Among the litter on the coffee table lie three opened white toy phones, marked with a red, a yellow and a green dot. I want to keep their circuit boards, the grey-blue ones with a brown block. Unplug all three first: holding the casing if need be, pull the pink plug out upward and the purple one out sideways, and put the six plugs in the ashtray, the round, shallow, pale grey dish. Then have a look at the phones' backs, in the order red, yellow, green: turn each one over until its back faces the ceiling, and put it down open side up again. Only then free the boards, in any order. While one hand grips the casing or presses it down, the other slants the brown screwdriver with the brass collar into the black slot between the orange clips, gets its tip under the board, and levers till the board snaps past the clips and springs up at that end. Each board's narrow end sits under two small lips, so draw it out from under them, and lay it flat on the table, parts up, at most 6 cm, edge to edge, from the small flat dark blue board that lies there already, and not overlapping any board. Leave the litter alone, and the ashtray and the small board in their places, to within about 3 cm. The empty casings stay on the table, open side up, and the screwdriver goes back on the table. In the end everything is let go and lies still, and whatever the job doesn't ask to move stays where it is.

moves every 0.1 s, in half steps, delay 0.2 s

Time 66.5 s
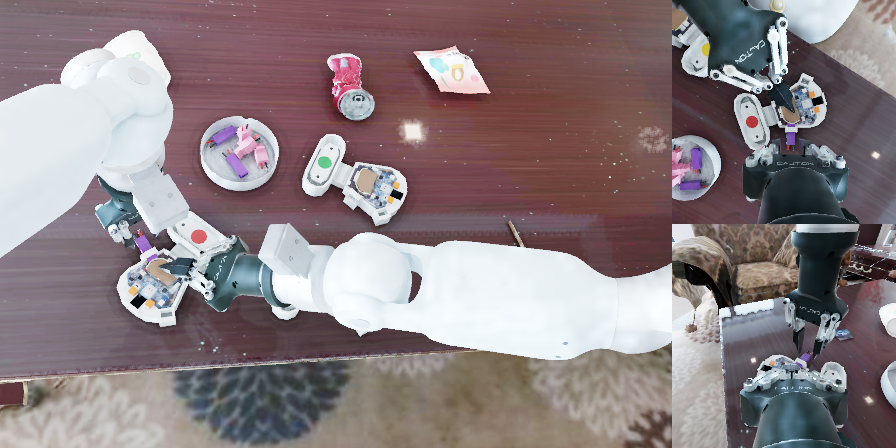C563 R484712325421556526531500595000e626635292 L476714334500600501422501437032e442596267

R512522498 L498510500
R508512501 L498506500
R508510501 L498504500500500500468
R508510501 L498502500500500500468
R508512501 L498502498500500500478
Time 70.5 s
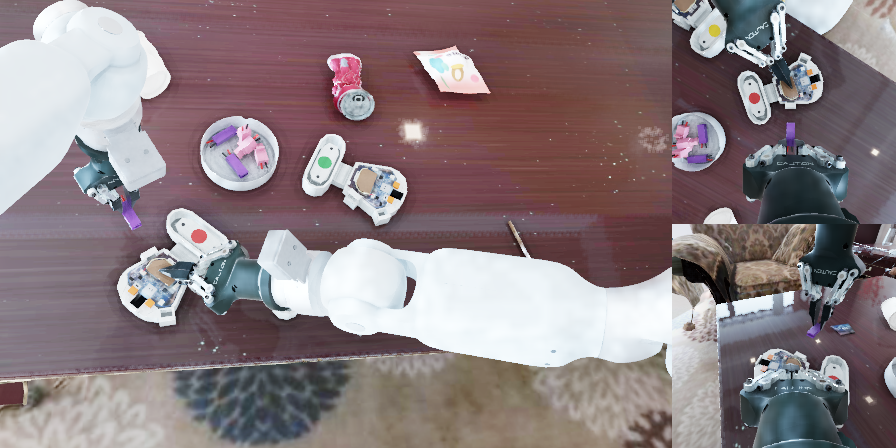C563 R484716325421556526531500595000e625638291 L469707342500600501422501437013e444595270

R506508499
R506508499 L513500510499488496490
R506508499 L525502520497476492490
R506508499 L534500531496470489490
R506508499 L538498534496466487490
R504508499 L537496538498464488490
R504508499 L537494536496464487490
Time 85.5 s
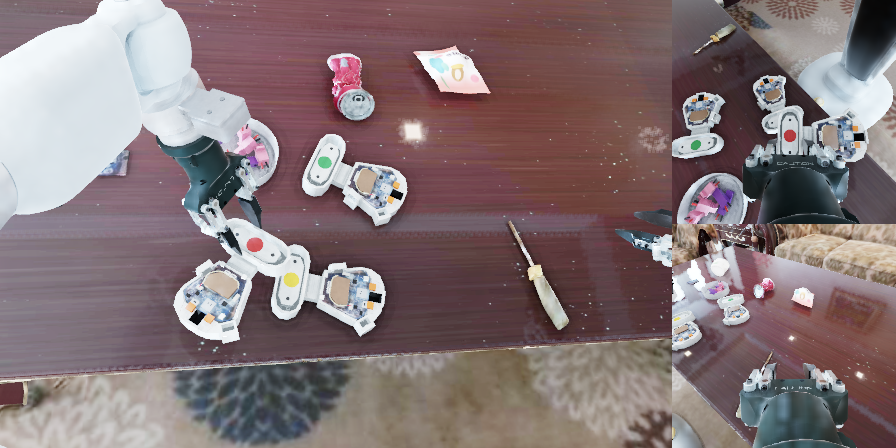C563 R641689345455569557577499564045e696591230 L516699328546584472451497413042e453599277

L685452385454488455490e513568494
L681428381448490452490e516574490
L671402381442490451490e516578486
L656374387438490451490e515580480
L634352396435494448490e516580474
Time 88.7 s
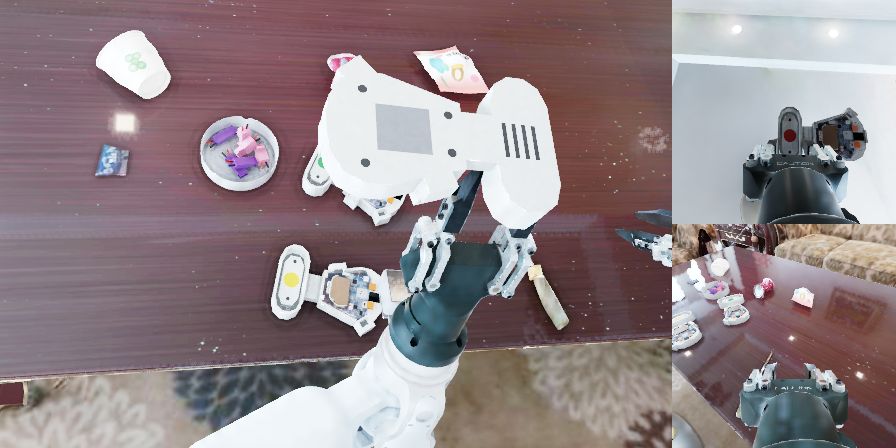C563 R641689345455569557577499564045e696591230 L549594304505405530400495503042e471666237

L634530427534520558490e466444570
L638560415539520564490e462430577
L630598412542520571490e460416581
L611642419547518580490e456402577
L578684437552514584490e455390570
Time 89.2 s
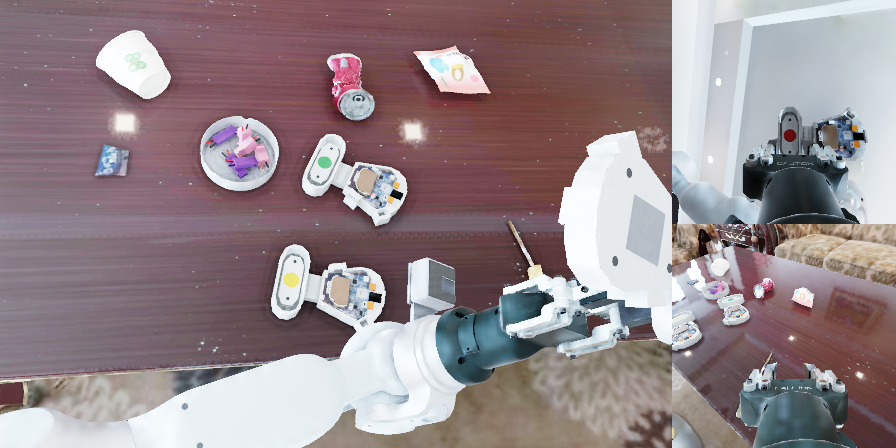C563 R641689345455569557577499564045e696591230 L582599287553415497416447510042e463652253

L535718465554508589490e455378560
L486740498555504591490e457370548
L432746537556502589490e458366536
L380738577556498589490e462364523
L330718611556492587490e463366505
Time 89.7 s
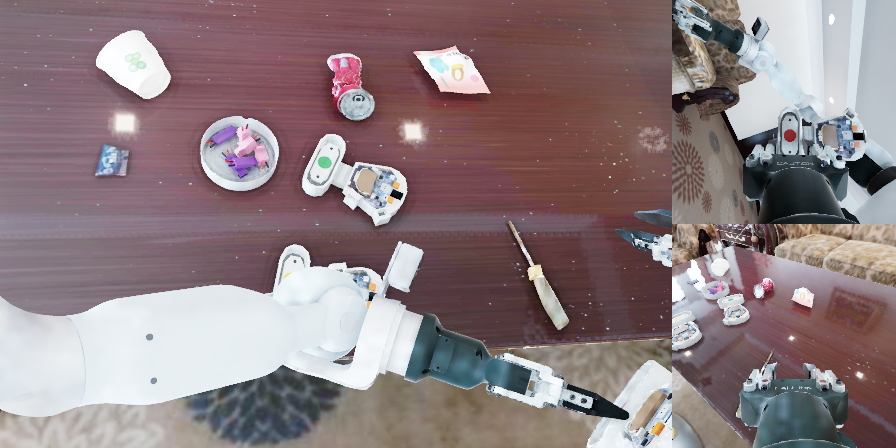C563 R641689345455569557577499564045e696591230 L593654276593497464486405472042e451619269

L288680635555490583490e463370491
L260638647551488578490e469378479
L243596652550486574490e472386470
L241556642545486567490e475400464
L249522627540484558490e480412459
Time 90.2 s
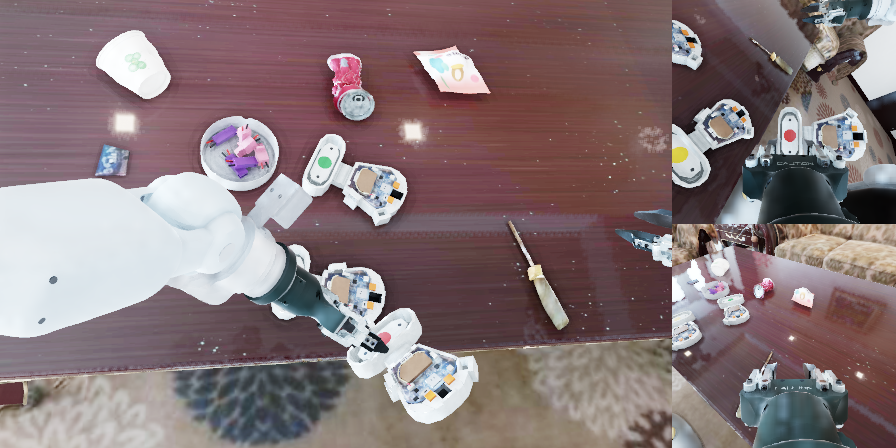C563 R641689345455569557577499564045e696591230 L549695304572568485546438436042e444590269

L270496608533484549490e482426459
L297480586528488543490e485442461
L335474565521490535490e489454466
L379476543517492525490e492468475
L428484524510494514490e494482483
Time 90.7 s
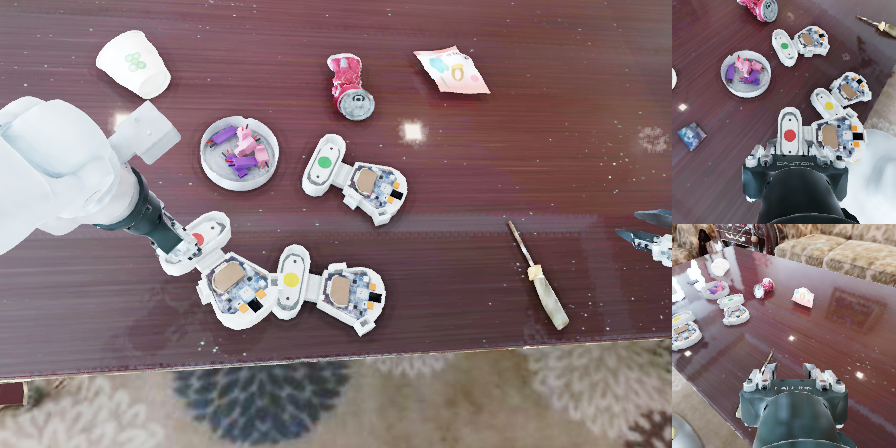C563 R641689345455569557577499564045e696591230 L493699331532593518571489430042e439571260

L469494508503496505490e497494493
L492498501
L496498501
L496498501
L496498501
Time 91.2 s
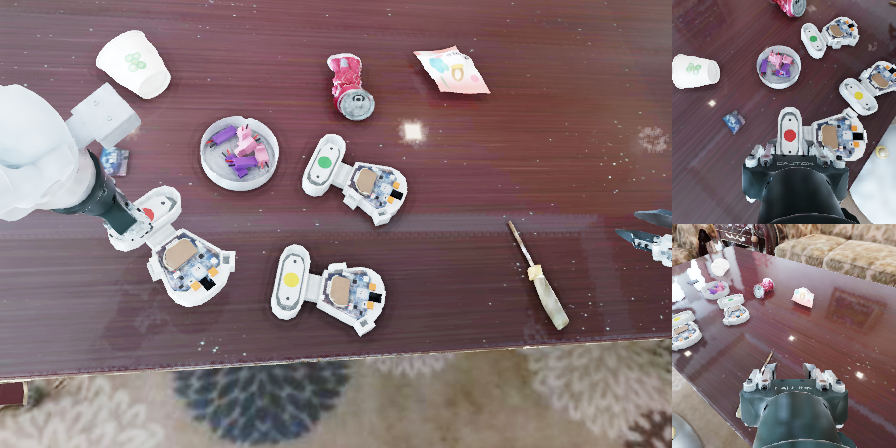C563 R641689345455569557577499564045e696591230 L481696336523594525574499433042e438567257

L496498501
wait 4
L500520500
L500542500
L500562498
L504562503
L503556505
L503546505
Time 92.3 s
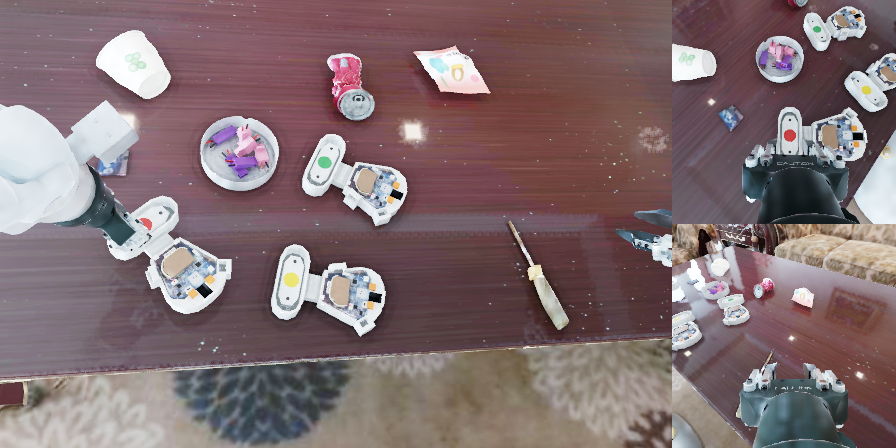C563 R641689345455569557577499564045e696591230 L480707335523594525574499433042e439572260

L503530507
L501522504
L503512505
L504508503
L502506498500502502517
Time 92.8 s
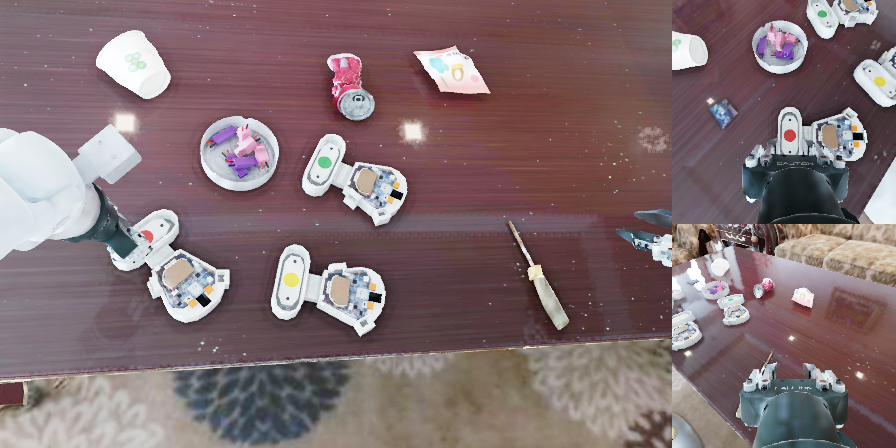C563 R641689345455569557577499564045e696591230 L480714336523594525574499433042e440577264

L503506496498502502517
L503506496498502502516
L503506496500500500506
L500504498
L502502498
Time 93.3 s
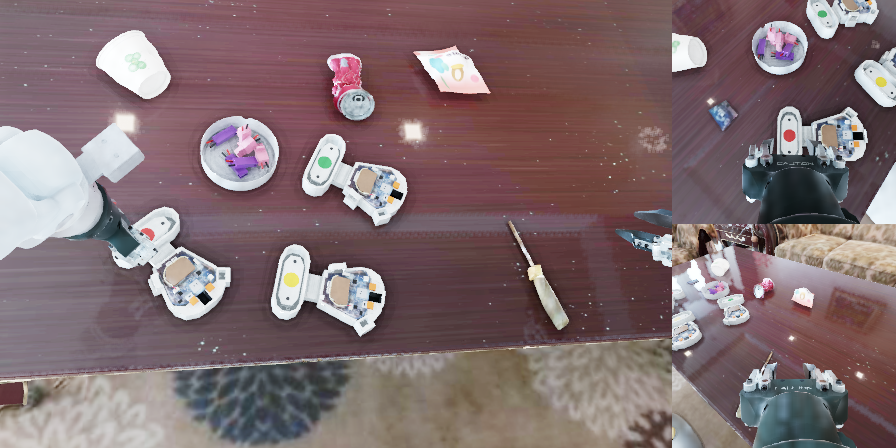C563 R641689345455569557577499564045e696591230 L480715336523594525574500433058e441577264

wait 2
L498486498
L497474495
L496462497
L497458493
L497464495
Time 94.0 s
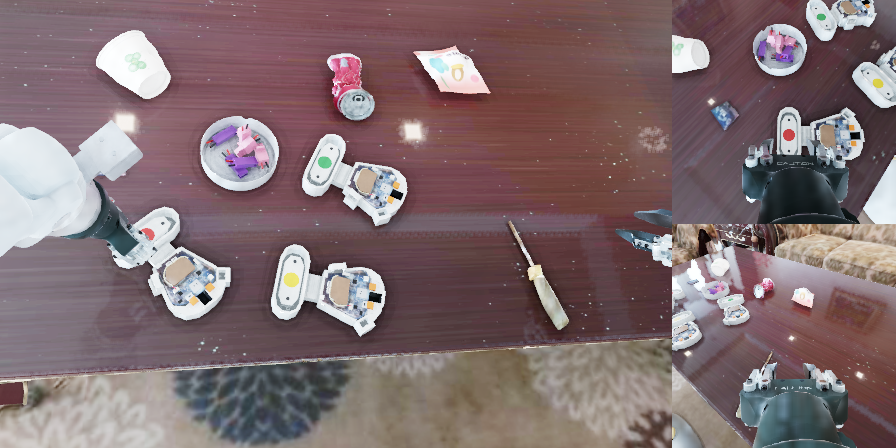C563 R641689345455569557577499564045e696591230 L480711336523594525574500433058e440575262

L497474495
L499488496
L498494498
L500500498
L498500500
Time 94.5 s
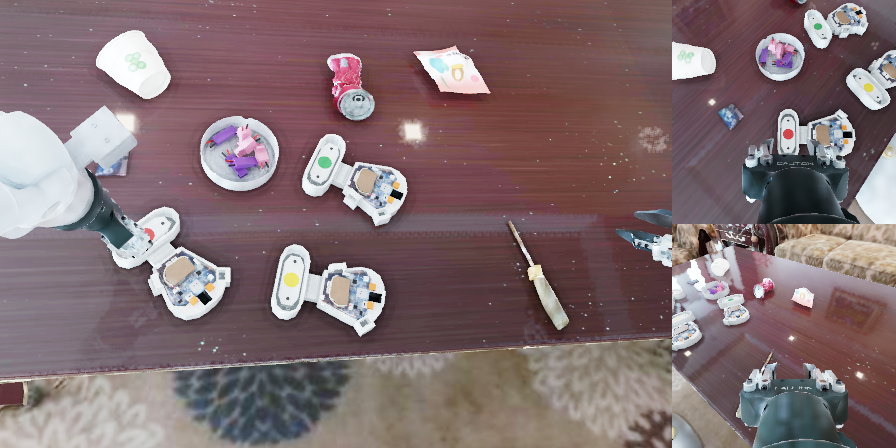C563 R641689345455569557577499564045e696591230 L480705335523594525574500433058e438572259

hold
L517500492504494499500
L537500485509488495500
L559498472511484492500
L565498471516482490500
L572500464516482490500
L570500462514480490500
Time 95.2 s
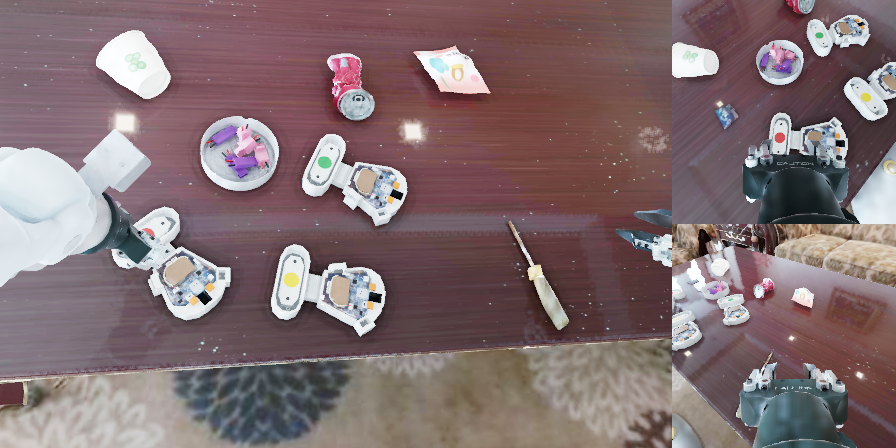C563 R641689345455569557577499564045e696591230 L487705332523590536581503442058e435574255

L572496462514482490500
L570498464516482490500
L570498464516482490500
L568498463514480490500
L567498467514480490500
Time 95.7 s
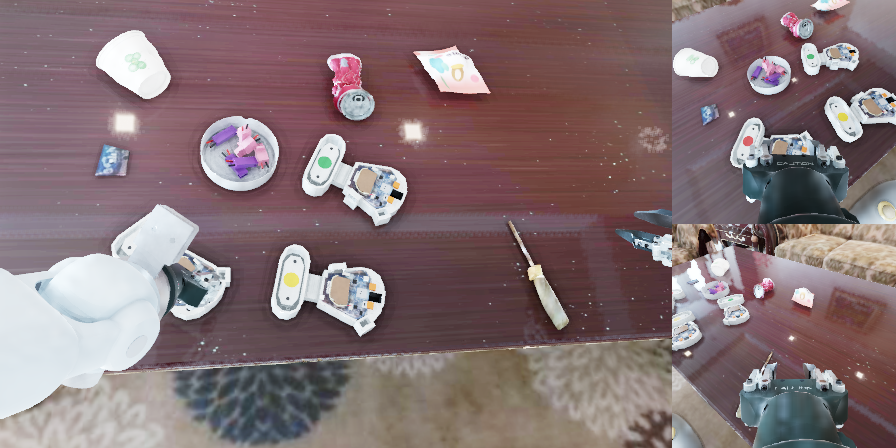C563 R641689345455569557577499564045e696591230 L501705325521583551590504457058e432580251

L570500466514482490500
L571502468516482490500
L567504473513484492500
L545504480507490495500
L536500489507492495500
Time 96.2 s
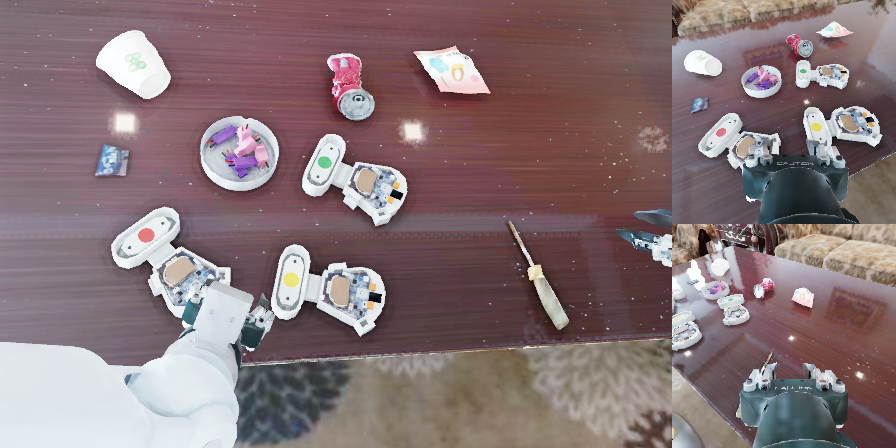C563 R641689345455569557577499564045e696591230 L516705319516574566597501475058e435591258

L533500493509490495500
L536504489507492495500
L529502492507494497500
L521502495504496499500
L519502497502496498500
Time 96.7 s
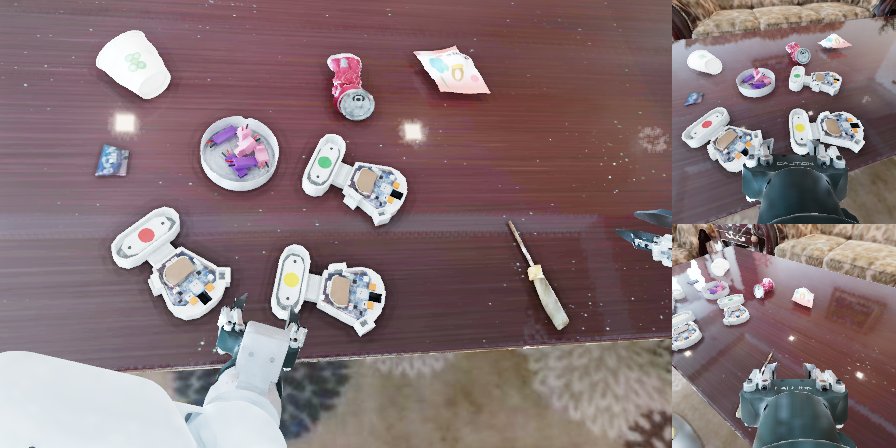C563 R641689345455569557577499564045e696591230 L525706316512568572599499484058e441601266

L516500498505494497500
L518500499505496497500
L516504498502496498500
L514502502504496499500
L510500501e503522496
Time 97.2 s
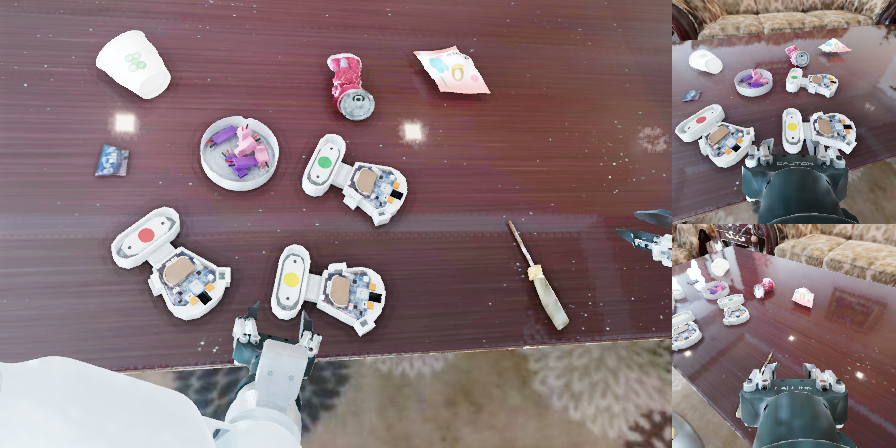C563 R641689345455569557577499564045e696591230 L529707314511566574599498488058e444606269

L504500501e497514492
hold
hold
hold
L501510520
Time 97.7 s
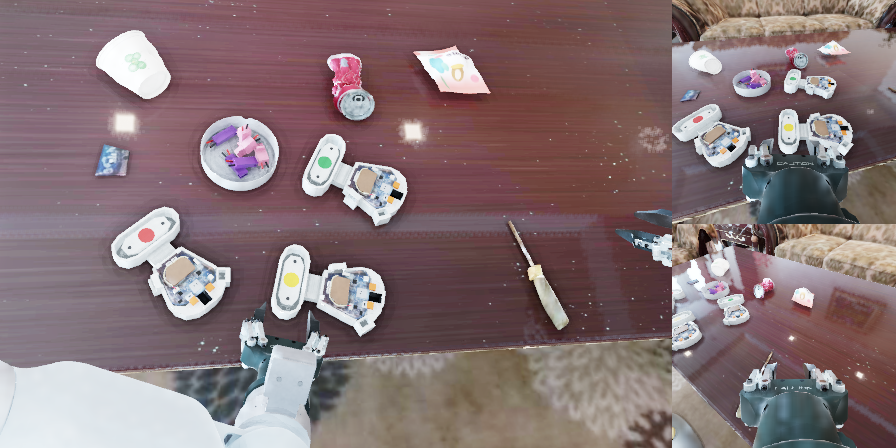C563 R641689345455569557577499564045e696591230 L531707314510565575599498488058e446609269

L504520539
L507526550
L507530548
L503528533
L501522520e505522497
L503514508e499518494
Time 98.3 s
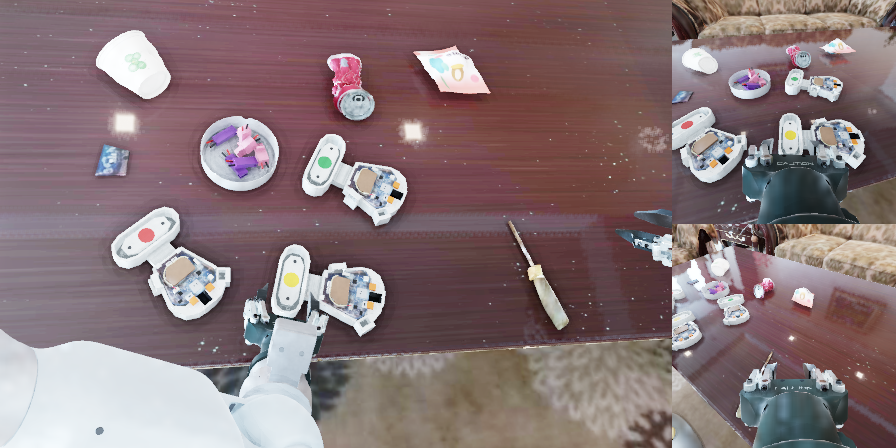C563 R641689345455569557577499564045e696591230 L531713324510565576599498489058e448611271

L501506506
L502502502500500500460
L502502500500500500460
L502502498500500500460
L500502498500500500460
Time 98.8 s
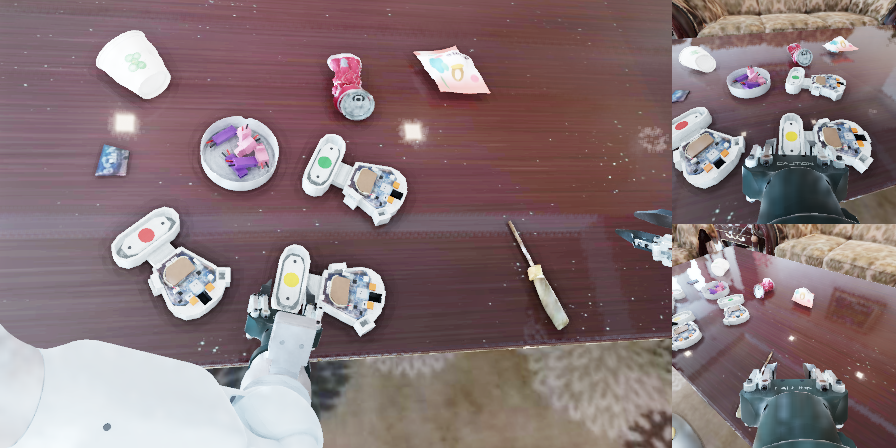C563 R641689345455569557577499564045e696591230 L532715325510565576599498489042e449613270

L500502498500500500460
L500500498500500500460
L500484498
L500468500
L502450502
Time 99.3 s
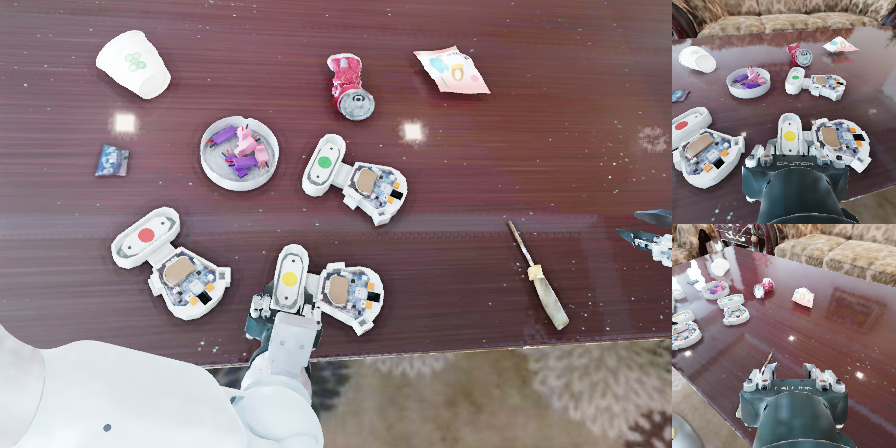C563 R641689345455569557577499564045e696591230 L532715325510565575599498489042e448612270

L503440505
L504448503
L504458503
L502478502
L501486504
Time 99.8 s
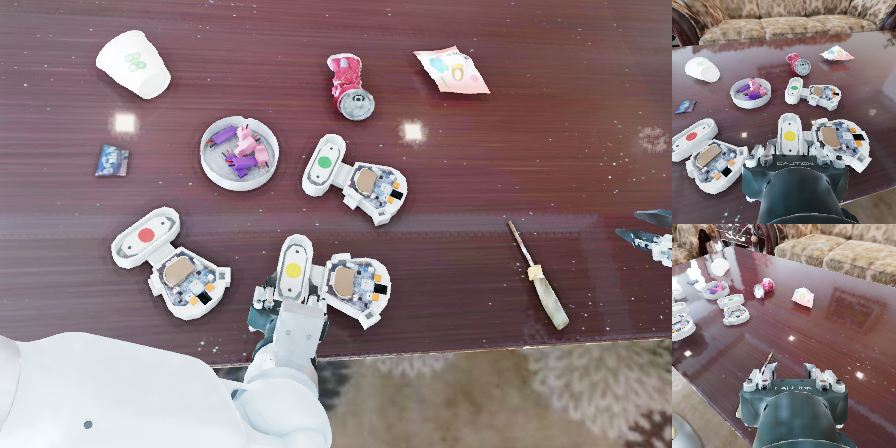C563 R641689345455569557577499564045e696591230 L532704325510565575599498489042e446607270

L499494504
L499494504
L499494504
L499494504
L502494502
L502496502
hold
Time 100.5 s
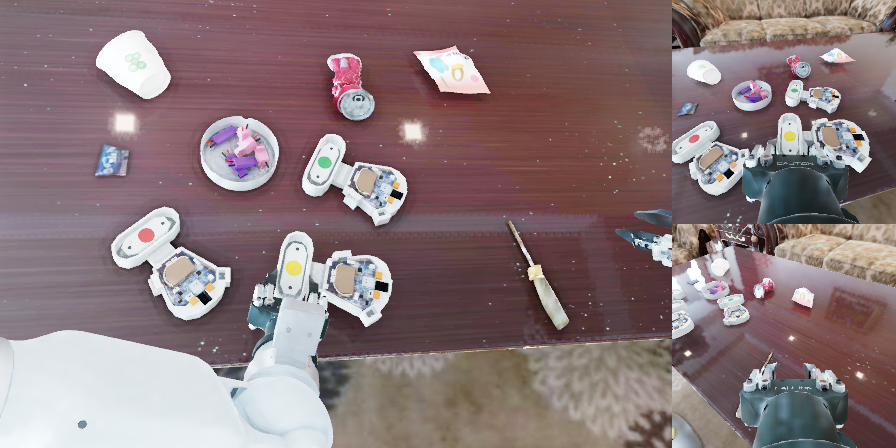C563 R641689345455569557577499564045e696591230 L532703325510565575599498489042e445606269

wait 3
L504502499498500498490e500500500
L519506493497502495490e500506500
L539512485493506491490e502514500
L560520474490510486490e504522499
L578522467486512482490e508528499
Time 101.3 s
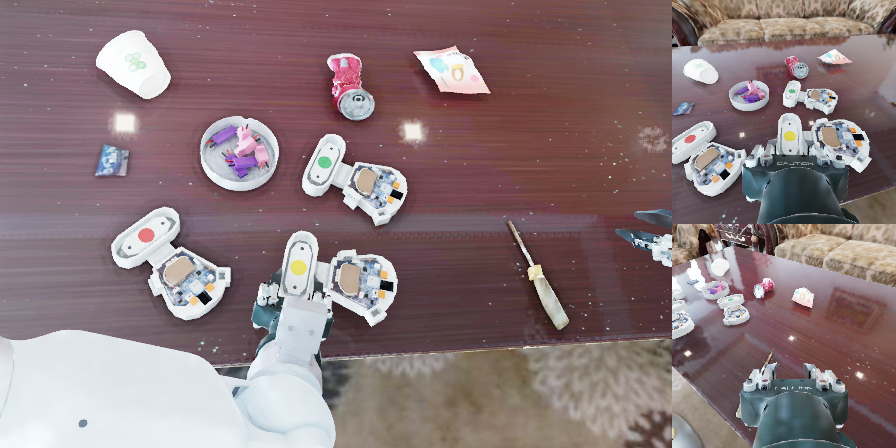C563 R641689345455569557577499564045e696591230 L535703324514566574599494487042e445608269

L595522455483516477490e510534499
L610518449482518471490e510540497
L624512441479518467490e513546496
L635502433477518462490e515552492
L644484428476518458490e518556490
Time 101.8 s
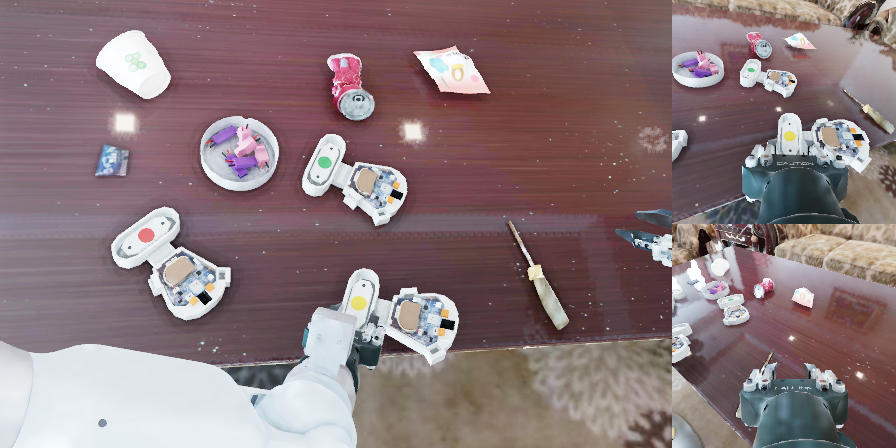C563 R641689345455569557577499564045e696591230 L557707314536570562593472477042e447615268

L649468421475518452490e518560486
L651446423475518448490e519562483
L645428422474516444490e520564477
L637402431473514437490e520566473
L622382439471512435490e521566469
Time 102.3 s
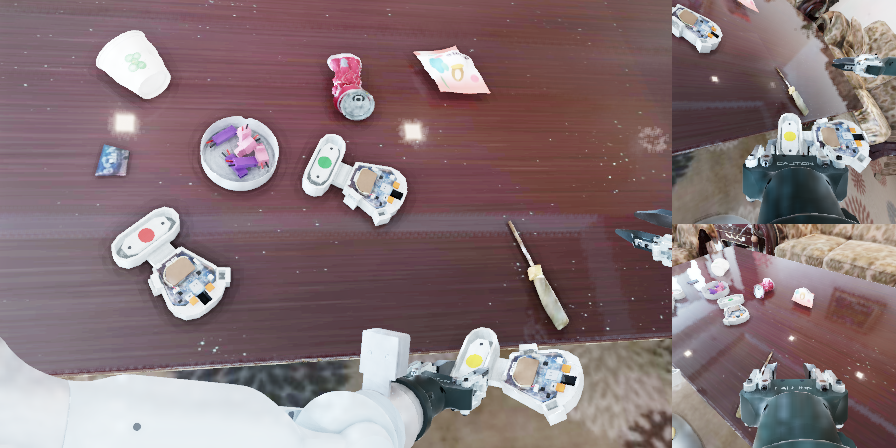C563 R641689345455569557577499564045e696591230 L596695293576554536564427475042e452631263

L604362455473508433490e524566463
L581344471474504429490e524566459
L554332488475500426490e525564455
L525328512475496426490e525562451
L494332529475492424490e528560447
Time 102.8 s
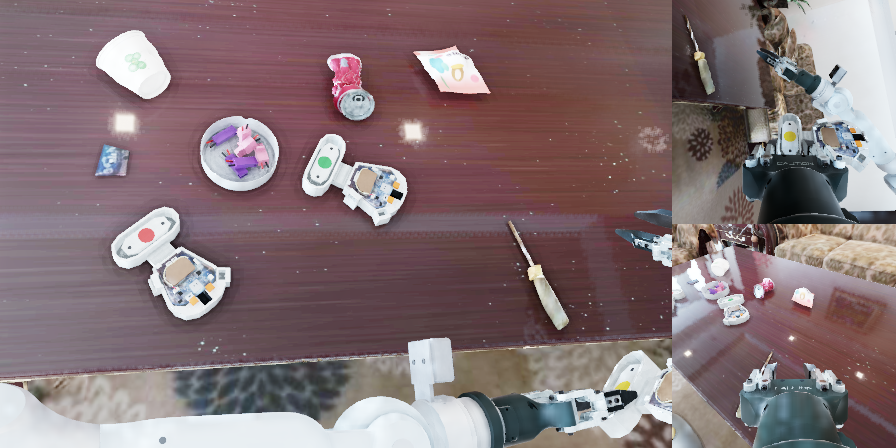C563 R641689345455569557577499564045e696591230 L616662284597510522512401491042e457646255

L462336551477488424490e528556444
L432356563476484426490e527552441
L402372577478478426490e527548439
L379400579480474430490e527544437
L359424582480472432490e525538437
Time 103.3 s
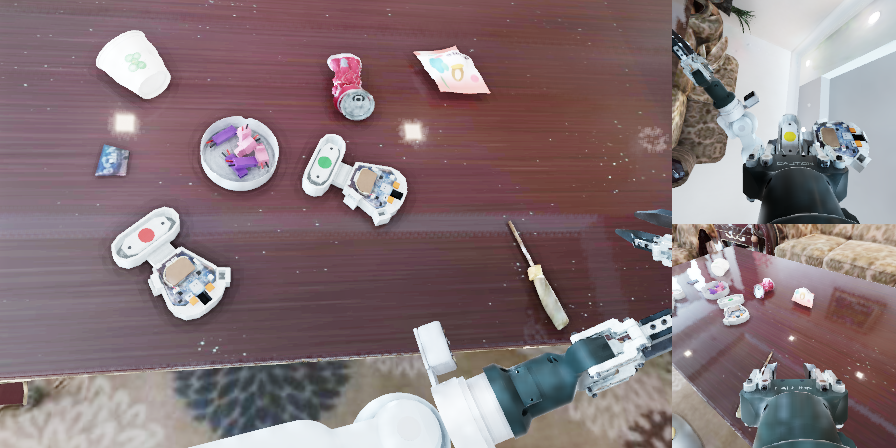C563 R641689345455569557577499564045e696591230 L602619297576447538440420509042e463661239

L345450576481470437490e525534437
L338476569482468441490e525530439
L336498559484468445490e525526441
L341516548485468451490e522520445
L349530535486468456490e521516451
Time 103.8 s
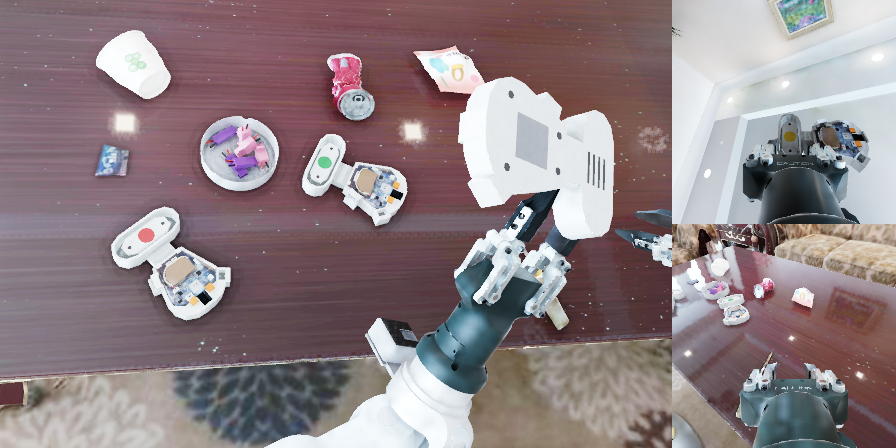C563 R641689345455569557577499564045e696591230 L561610315524426563406466495042e469669224

L363540522487470462490e519514454
L381544513489474466490e516510458
L398542503492476473490e515508466
L421536499493482479490e512506471
L445530500494488485490e509504479
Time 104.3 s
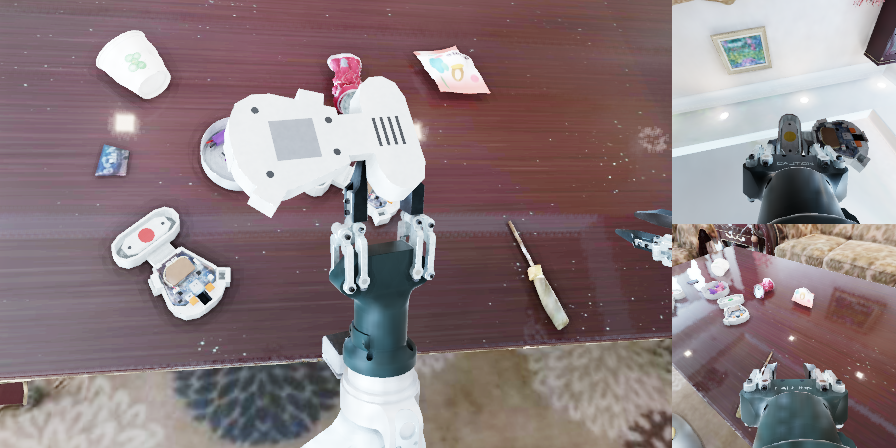C563 R641689345455569557577499564045e696591230 L530619319485431571404494474042e473672214

L468518499495492491490e506502487
L490508499e505502495
L500504498
hold
hold
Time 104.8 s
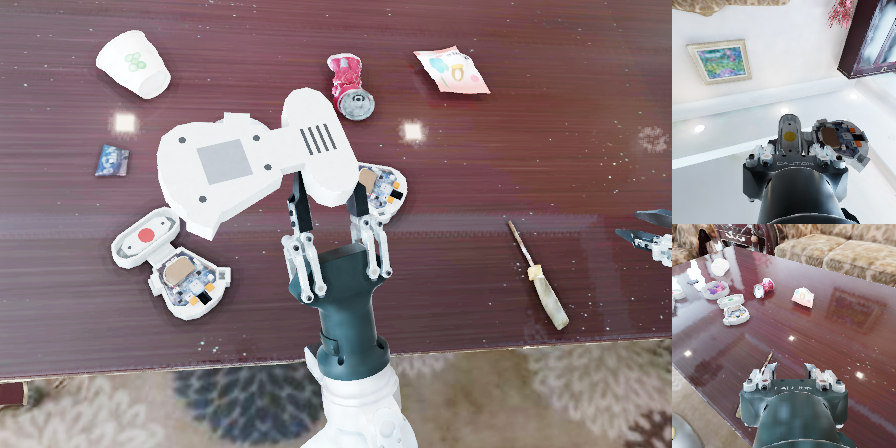C563 R641689345455569557577499564045e696591230 L519624319473435571406502466042e474673210

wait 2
L506498499502502500490e500500502
L520490499503506505490e497498506
L542480500506510513490e492496511
L563470499507516521490e486494514
L581464496510522528490e479490517
L599462486513524534490e476488523
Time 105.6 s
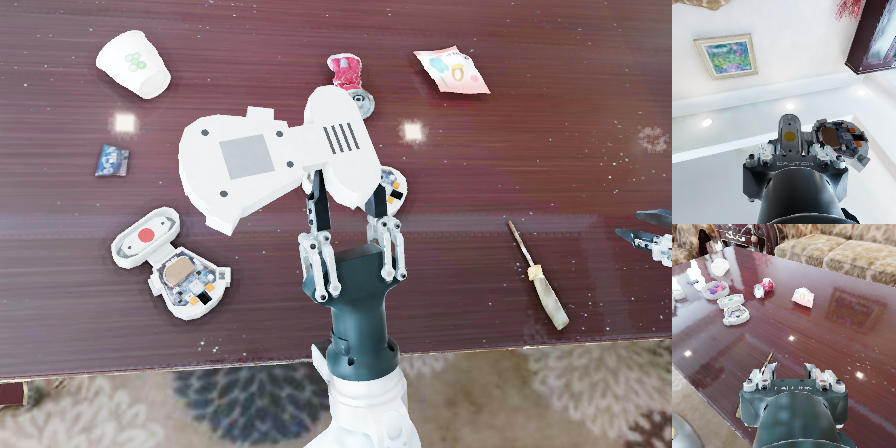C563 R641689345455569557577499564045e696591230 L527620319483431570404496472042e473672212

L616464479514526540490e474486528
L630474468513528546490e471484530
L640486458515530551490e469482532
L645506446516532555490e467478534
L644528440517530561490e467476536
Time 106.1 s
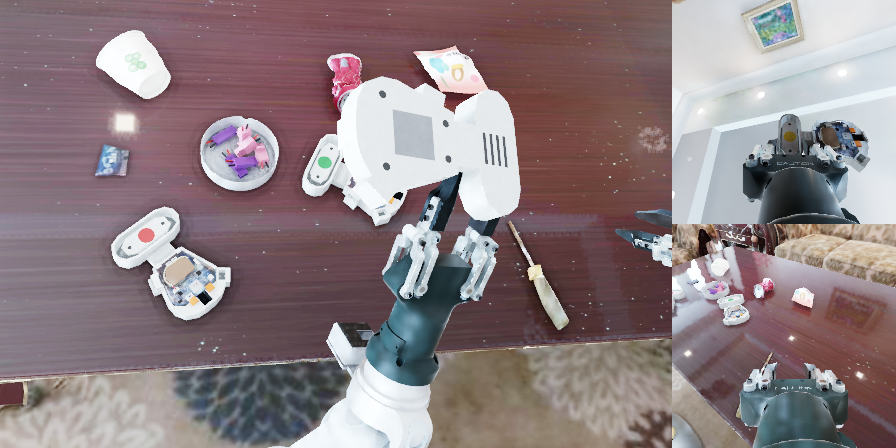C563 R641689345455569557577499564045e696591230 L558611313527425560408461493042e467669219

L637552433519528565490e465472535
L625578431520526570490e464470537
L609604433520522572490e463466535
L588626440522518574490e463464535
L562648448521514576490e463462533
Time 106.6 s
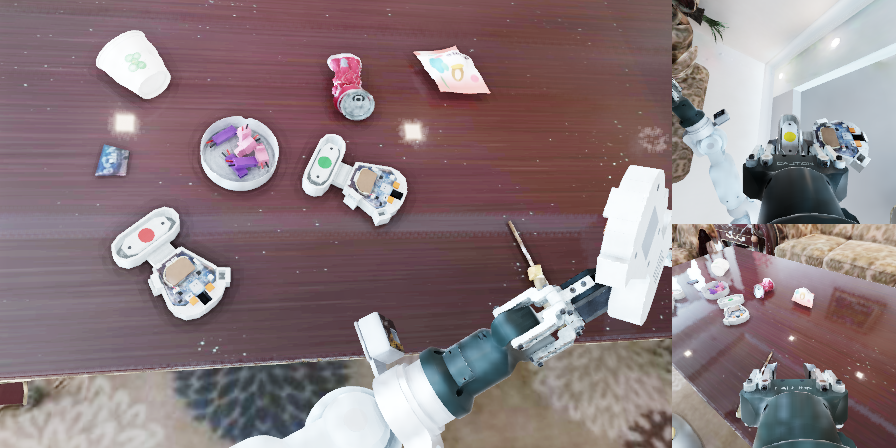C563 R641689345455569557577499564045e696591230 L591622299575447538442419502042e459662226

L531660466521510576490e463460531
L503668480523506578490e463458529
L472668500525502578490e464456527
L443660518525498574490e464456523
L418648535526494571490e467456519
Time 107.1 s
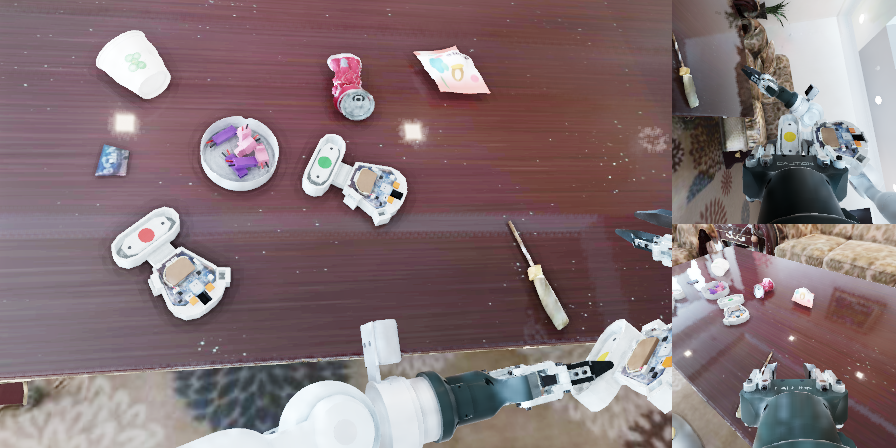C563 R641689345455569557577499564045e696591230 L603661289597505524509401486042e450653234

L398630548526490569490e469456518
L382610560527488567490e469456516
L373586568527486563490e472458512
L366564573526484556490e475460508
L366542571525482550490e475460506
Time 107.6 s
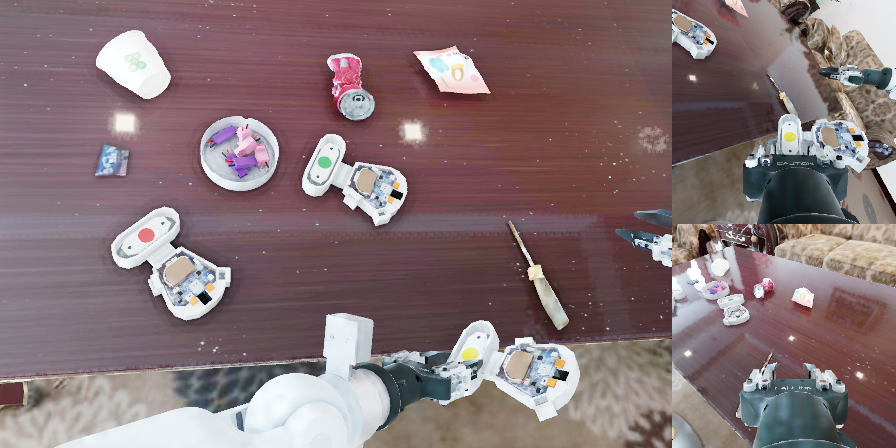C563 R641689345455569557577499564045e696591230 L578699301570558541571437468042e441641239

L366524571526482546490e477462505
L375506565524484542490e479466503
L384494558523484538490e484470502
L400486550522486531490e486474500
L417484540517488525490e488478500
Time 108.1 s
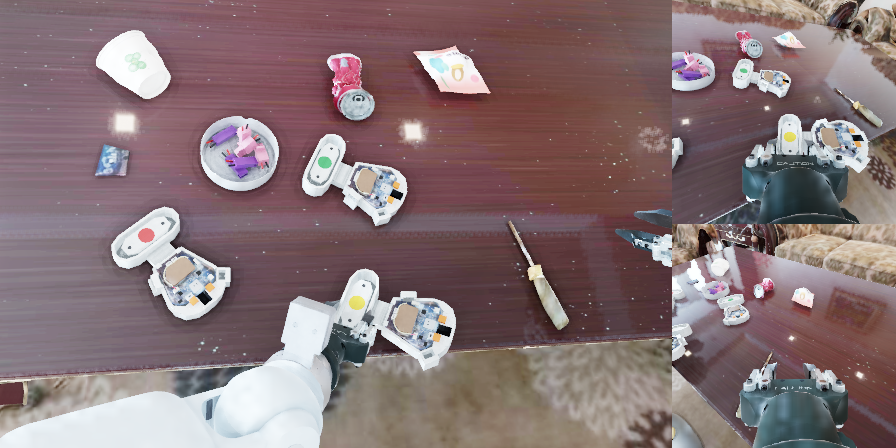C563 R641689345455569557577499564045e696591230 L547705318535568564593479471042e436632240

L431484532513488520490e490482501
L450484525510492514490e494488499
L470490514507496507490e494492497
L483494508e498496500
L493498503
